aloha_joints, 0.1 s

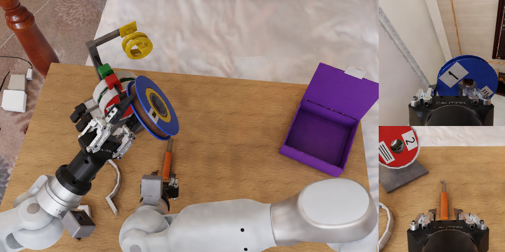R joints 25 81 -83 104 125 19 78, 499 81 146, 71 5 -70, 7 -100 0, 39. L joints -1 -14 55 -128 10 8 -45, 476 104 528, 68 -54 49, 26 -44 -86, 43. Camera 154 -41 1076, 47 8 -88, 16 -99 0
[-0.009, -0.244, 0.952, -2.236, 0.181, 0.143, -0.793, 0.42, 0.428, 1.418, -1.444, 1.822, 2.189, 0.330, 1.357, 0.38]

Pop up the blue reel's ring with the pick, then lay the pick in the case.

[-0.009, -0.244, 0.952, -2.236, 0.181, 0.143, -0.793, 0.00, 0.424, 1.420, -1.444, 1.815, 2.191, 0.329, 1.355, 0.37]
